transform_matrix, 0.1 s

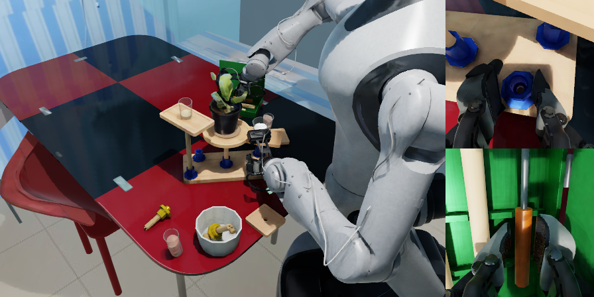R 336 -588 18, 32 -35 -88, -22 -93 29, 24. L 265 -135 49, 33 -80 -51, -94 -34 -8, 28. Camera 308 780 851, 5 -77 -63, -100 -7 0
right matrix: 0.922 -0.221 0.317 0.336 -0.101 -0.930 -0.354 -0.588 0.373 0.294 -0.880 0.018; gripper: 0.024
left matrix: 0.112 -0.937 0.329 0.265 -0.500 -0.340 -0.797 -0.135 0.859 -0.075 -0.507 0.049; gripper: 0.028

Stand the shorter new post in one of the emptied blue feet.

right matrix: 0.924 -0.218 0.313 0.331 -0.101 -0.930 -0.352 -0.585 0.368 0.294 -0.882 0.027; gripper: 0.032
left matrix: 0.117 -0.937 0.328 0.263 -0.504 -0.341 -0.793 -0.135 0.856 -0.072 -0.513 0.042; gripper: 0.000
